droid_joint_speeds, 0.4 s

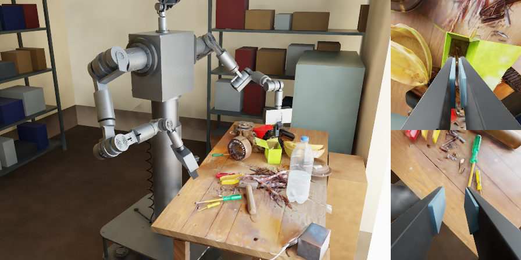R joints 118 -70 1 109 14 -69 -144, 263 -148 139, 24 33 -91, 82 -58 0, 25. L joints -120 -58 140 -83 -42 83 13, 448 466 172, 1 1 -100, -75 -66 -2, 3. Torso joints 130. Base. Camera 996 -1389 879, -47 81 -34, 86 50 0

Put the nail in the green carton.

[0.00, 0.00, 0.00, 0.00, 0.00, 0.00, 0.00, 0.68, 0.11, -0.21, 0.02, 0.57, 0.13, -0.43, 0.22, 1.00, 0.000, 0.000, 0.000, 0.000]
